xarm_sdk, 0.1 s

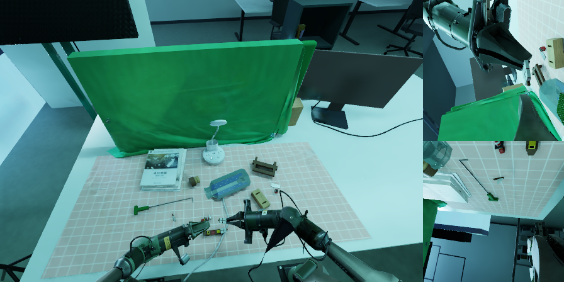R 176 -47 203, 20 80 -56, -98 15 -13, 5. L 166 48 213, 30 -95 -9, 15 14 -98, 28. Camera -42 31 916, 66 -4 -75, -8 -100 -2
right.set_servo_cartesian([176.4, -46.6, 202.6, -166.6, 54.5, -88.0])
right.set_gripper_position(47)
left.set_servo_cartesian([165.5, 48.2, 212.8, -95.5, 10.7, -163.6])
left.set_gripper_position(237)

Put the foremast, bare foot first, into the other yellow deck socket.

right.set_servo_cartesian([176.2, -46.6, 202.6, -166.7, 54.6, -88.0])
right.set_gripper_position(0)
left.set_servo_cartesian([168.5, 32.7, 211.8, -96.3, 11.2, -164.0])
